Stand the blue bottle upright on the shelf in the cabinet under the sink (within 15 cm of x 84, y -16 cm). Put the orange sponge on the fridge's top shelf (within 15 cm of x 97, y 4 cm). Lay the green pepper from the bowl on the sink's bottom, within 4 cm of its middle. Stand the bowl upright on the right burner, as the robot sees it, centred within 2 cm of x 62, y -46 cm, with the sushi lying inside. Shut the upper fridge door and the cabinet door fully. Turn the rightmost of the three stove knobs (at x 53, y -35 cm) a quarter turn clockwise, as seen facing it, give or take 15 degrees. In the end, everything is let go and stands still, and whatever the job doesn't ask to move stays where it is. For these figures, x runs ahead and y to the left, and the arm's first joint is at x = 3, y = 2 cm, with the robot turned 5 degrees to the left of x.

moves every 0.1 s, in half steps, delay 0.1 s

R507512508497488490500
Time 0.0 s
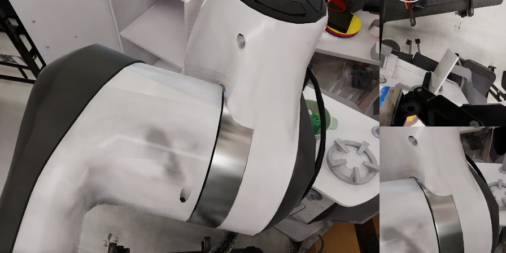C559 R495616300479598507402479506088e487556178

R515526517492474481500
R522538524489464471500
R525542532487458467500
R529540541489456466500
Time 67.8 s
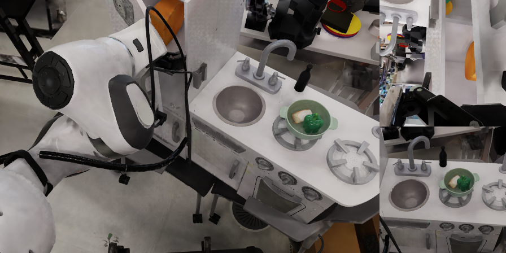C559 R486627379530560574407502537088e452562223

R565506530491506508500
R556508523492506507500
R539512512494504505500
R534516509492504504500
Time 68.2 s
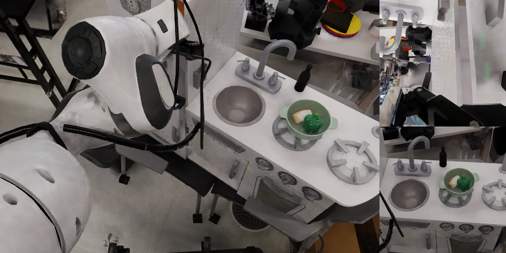C559 R494625385530563572408500539088e459562229

R531520506492504504500
R532520505492504504500
R535520504494504505500
R534522501494504505500
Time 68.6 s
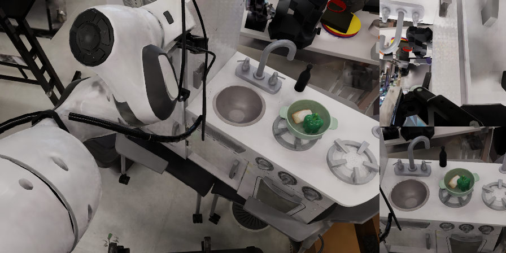C559 R496625387530564570408500539088e461562232

R534522501492504504500
R533524500492504504500
R528524496493504502500
R523524493495504504500
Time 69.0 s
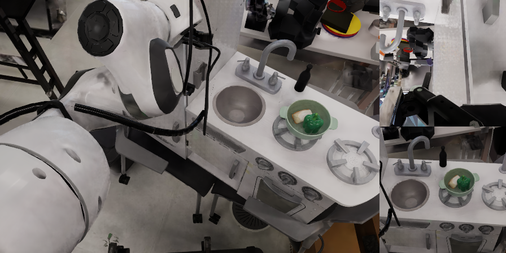C559 R498624390530565570408500539088e462563234

R520526490495504504500
R520528488495504504500
R520530488493504502500
R521530486493504502500
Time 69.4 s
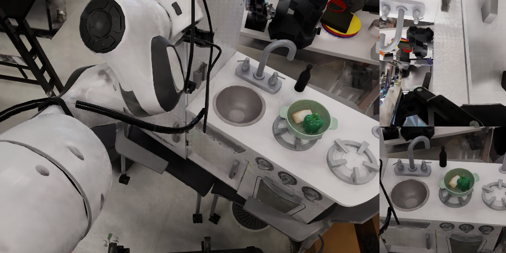C559 R499624390530565570408500540088e463563234

R517526488
R513522490
R511516493
R507510498
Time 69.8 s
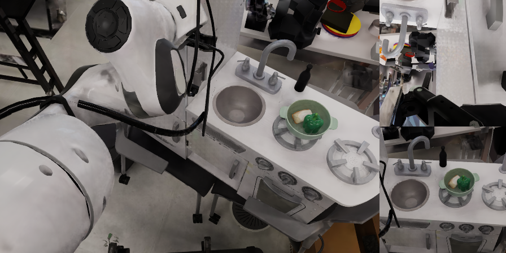C559 R500627389530568567409499541088e463563234

R503502500
hold
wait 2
R498498473
R497498442501498498500
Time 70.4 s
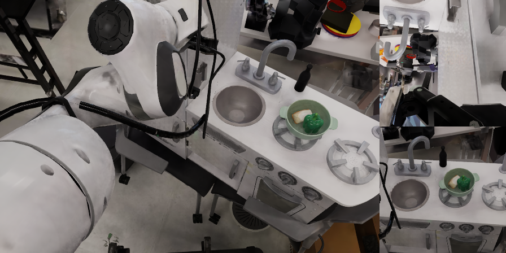C559 R501628388530568567409500541088e462563234

R492500425500496497500
R512512423492486501500
R534524430485478503500
R541526448485478506500
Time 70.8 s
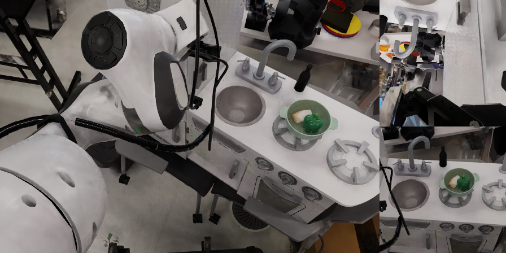C559 R503627380533568566408505540088e462560228

R555524459481472505493
R559524470478468506493
R561520477476468504495
R566514480476466504500
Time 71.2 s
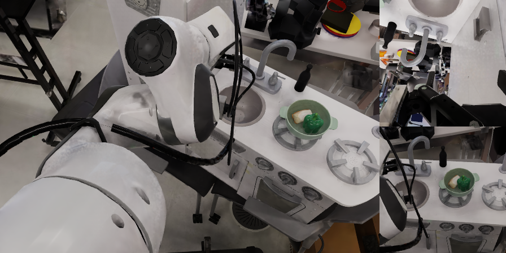C559 R514632374526574562405509529081e473557226

R566506483478466503500
R561504487479468501500
R565504488478468498493
R570508488477468497493
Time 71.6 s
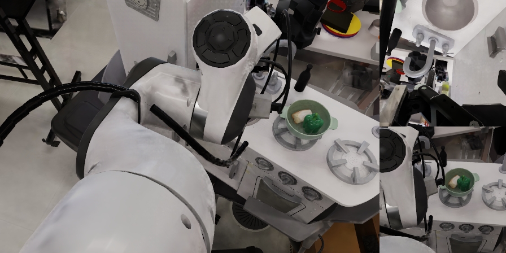C559 R527635371517581556402511514081e480557227

R569508493477470497494
R575512495475470496500
R581514497475470493500
R578516500475472493500
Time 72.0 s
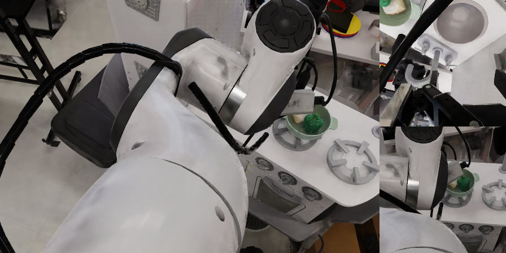C559 R538637367509587549401512497074e482559231

R583516501475470493493
R586518501475470493493
R582516503475472493495
R586516501475472493500
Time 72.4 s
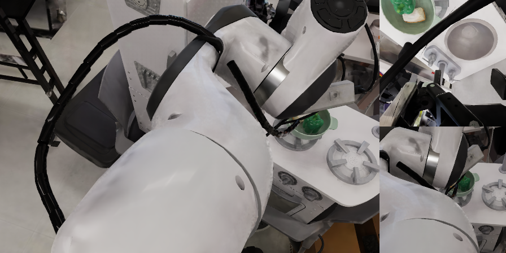C559 R550640365504592540403513481067e484562239

R588518500475472493500
R584516502476472494500
R587522502476472494493
R589526503476472494493
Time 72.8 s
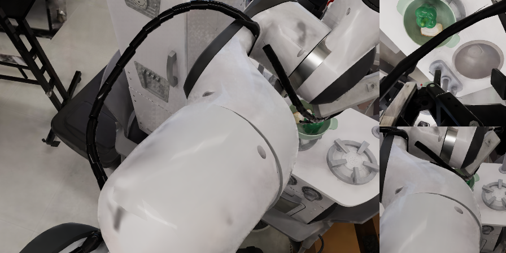C559 R563644362502596529407512466066e488568248

R580524504478476496495
R575538505481480495500
R568548507482482496500e558560550
R557550509485486496500e551554542
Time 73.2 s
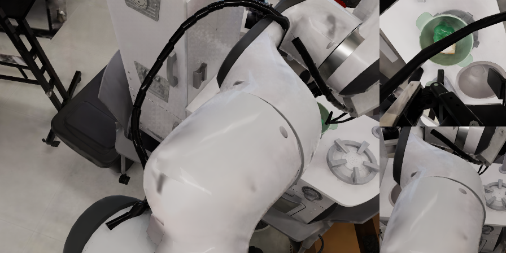C559 R574649360501598520412510453060e495575256

R544550509490492497500
R534544506492496497500
R522536504495498496500
R515528507
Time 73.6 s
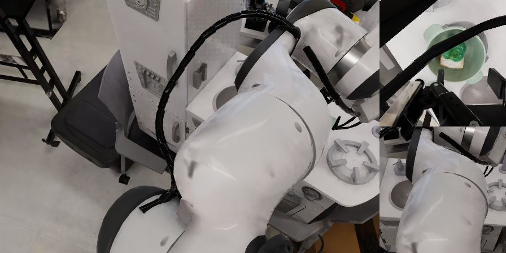C559 R580657360500599516414508449060e500581260

R514520508
R513514510
R514512508
R513512510
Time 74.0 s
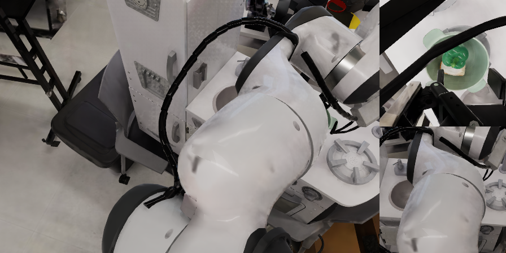C559 R581663360501599514415508448060e501583262

R511512509
R511512509
R509508507
R507502508
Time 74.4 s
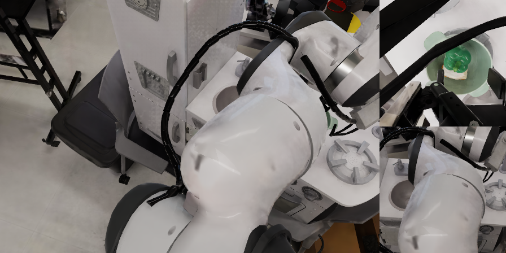C559 R582665360501599513415508448060e501584263

R507498508
R504494508
R504494508
R502494507
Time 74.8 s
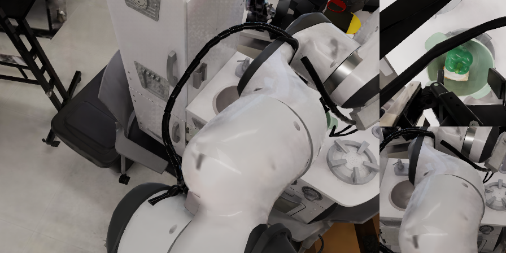C559 R583666360501599514415508448060e501585263

R502494504
R500494503
R499494502
R499494502
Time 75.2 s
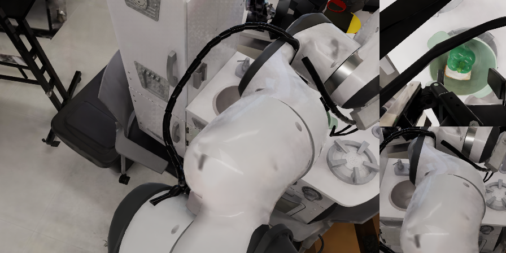C559 R583666361502599515415509448060e502585263

R498496499
hold
hold
hold
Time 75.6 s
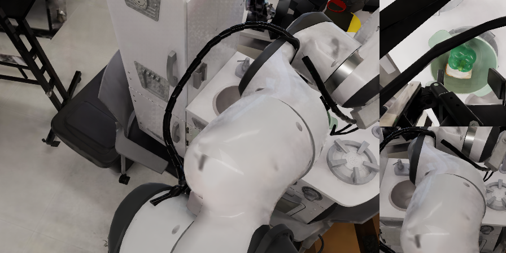C559 R583666361502599515415509448060e502585263

hold
hold
hold
R498500496
R498500496
R498502496
R498502496
R498502496
R498500496
R500500497
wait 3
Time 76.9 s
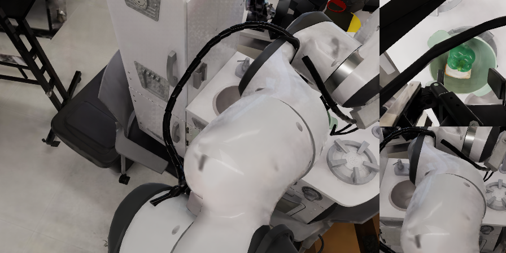C559 R583665361501599515415509449060e502585263

hold
R499526504499504502500
R499550507499508502500
R499550507499508502500
R504560511500508500500
R508562516501508498500
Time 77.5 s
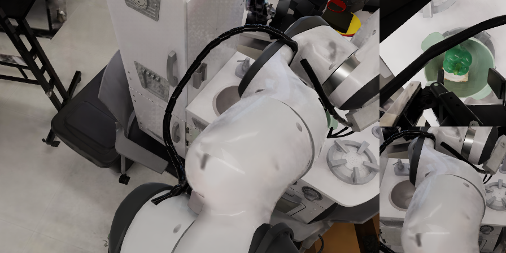C559 R582669361500599513413506451060e502585263

R510562520504510498500
R511548521505508496500
R511544521505506496500
R510538520507506498500
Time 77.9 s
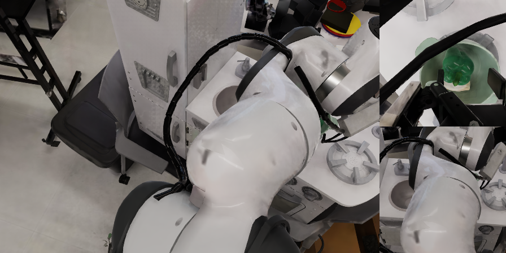C559 R581676361500599512412506453060e502588265

R510534520506506499500
R511534519506506499500
R511534519507506498500
R512532520507506498500
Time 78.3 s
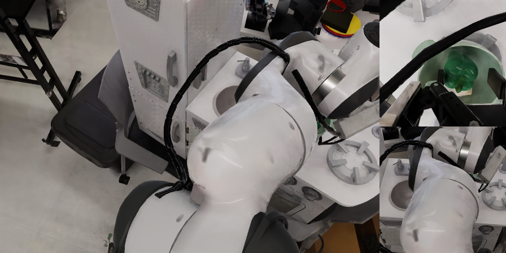C559 R581679361500599512411505455060e502589266

R510534520505506496500
R511530519505504496500
R509524517505504496500
R511518516507502498500
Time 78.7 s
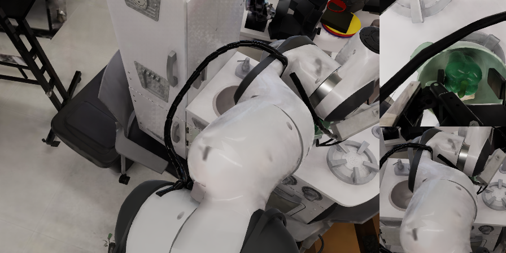C559 R581682362500599512410505457060e502590267

R511512516507502498500
R511512516507502498500
R511512516
R510512510
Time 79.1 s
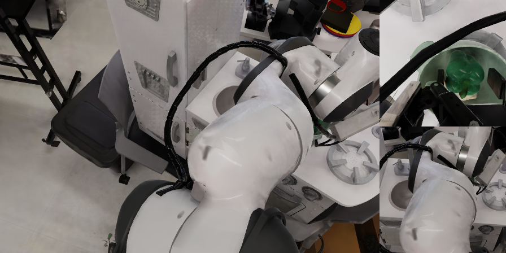C559 R581683363500599513410506458060e502591267

R508510506
R506504502
R504500501
R503496500
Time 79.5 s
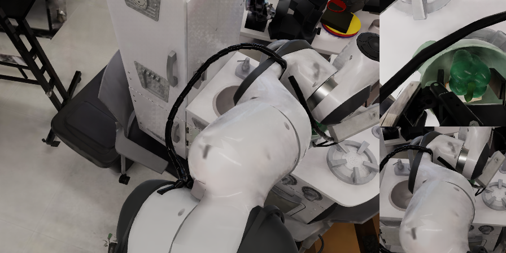C559 R582685364501599515409507459060e502592268

R503494500
R500496500
hold
R496498502
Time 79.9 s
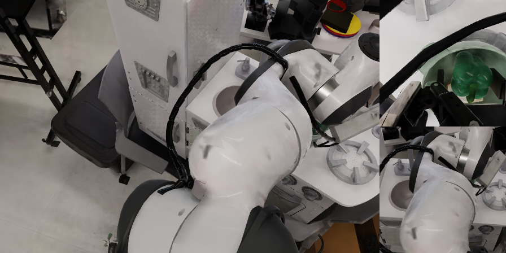C559 R583685364501599515410508458060e502592268

R496498502
hold
hold
hold
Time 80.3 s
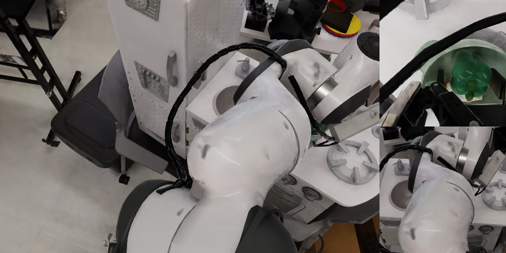C559 R582684364502599515410508458060e502592268

hold
hold
R500500500499500502460
R500500500499500502460
R500500500499500502460
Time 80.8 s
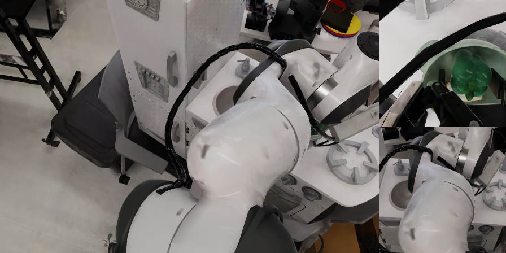C559 R583684364502599515410508458057e502592268

R501500498499500502460
R501502498499500502460
R503502500500502500460
hold
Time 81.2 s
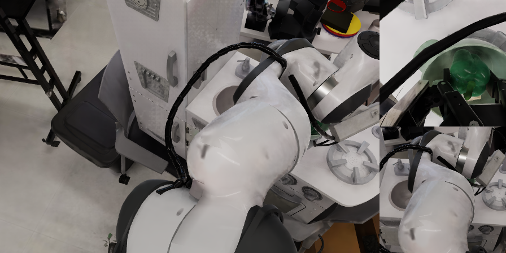C559 R582684364501599515410507458046e502592268

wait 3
R500484500
R500470500
R499428502
R497392498
R480376502
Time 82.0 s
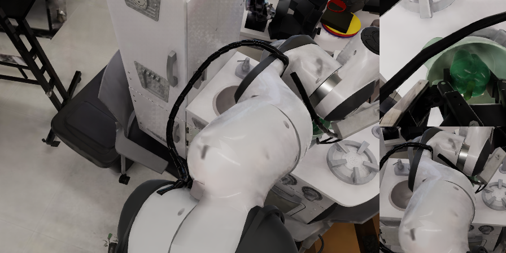C559 R583682365502599515410508458046e502592268

R465374506
R438410515500500503490
R419448526
R414478526500500503490
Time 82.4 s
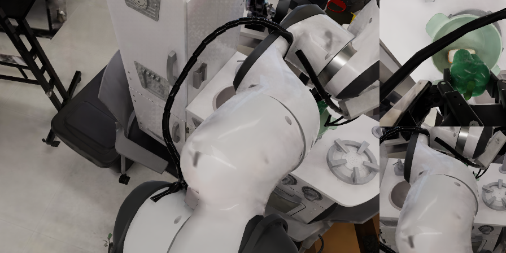C559 R579664368500598518409507458046e501588265

R411496530
R409502528500500503490
R408504530
R432504518502500504490
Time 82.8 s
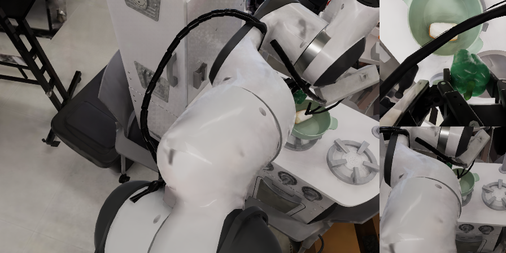C559 R567663375498598518409506458046e497587266

R431504520e481480488
R429506523505502504490
R420504531506502502490
R434500522
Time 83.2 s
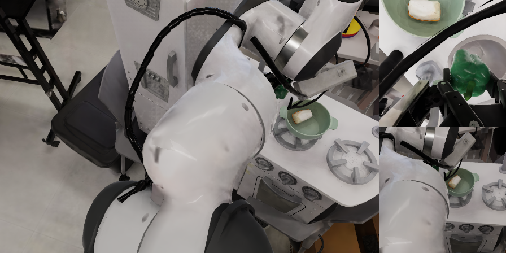C559 R557664380496598519409504458046e494587267

R432506523504500501490
R429518523
R436522521504502501490
R442546519
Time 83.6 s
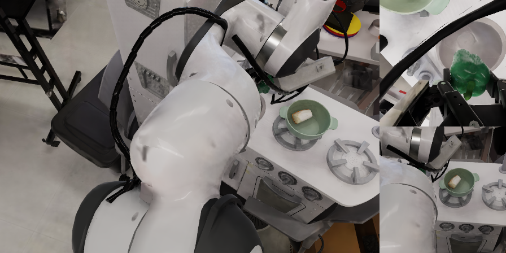C559 R547665385494598521409504458046e492588267

R451566518504502501490
R462566513
R473578509
R481586505
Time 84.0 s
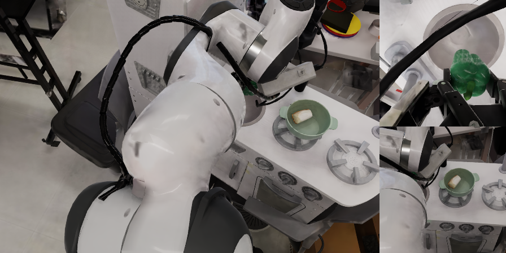C559 R540673389493597522409503458046e489590269

R485592503
R489568501
R490570503
R490574503
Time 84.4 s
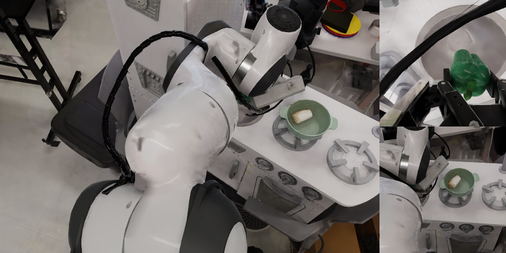C559 R539686389494598521408503460046e489594272

R490580503
R492568501
R494562501504496498490
R493552502504496498490
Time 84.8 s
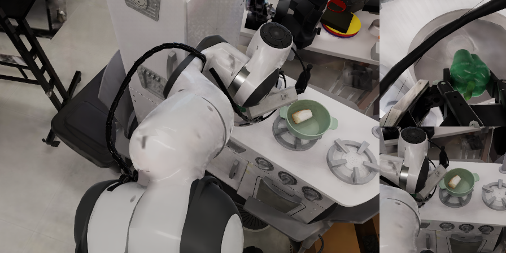C559 R538697390494598521408503461046e489599274

R493544502506496499490
R493538502506496499490e512506501
R495530504504496501490
R496524502503494500490
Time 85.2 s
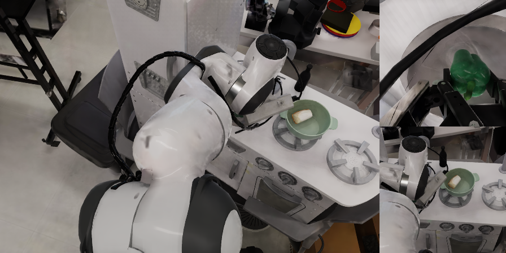C559 R538704390494597522408503461046e489602276

R497518500502494497490
R498516503502494497490
R496516505502494497490
R496518505502494497490
